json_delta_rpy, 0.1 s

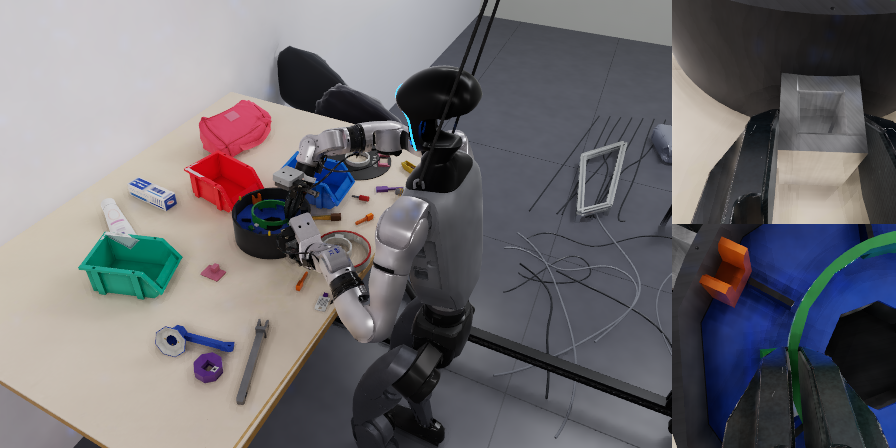R 334 24 74, 3 60 -80, 100 -1 3, 4. L 281 78 35, 78 -38 -49, -44 -90 -1, 28. Camera -285 827 881, 40 -66 -64, -85 -52 0

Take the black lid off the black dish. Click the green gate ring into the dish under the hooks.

{"right": {"position": {"x": 0.2, "y": 0.5, "z": -0.2}, "rotation": {"roll": -0.6, "pitch": -0.1, "yaw": 0.4}, "grip": 0.00}, "left": {"grip": 0.00}}
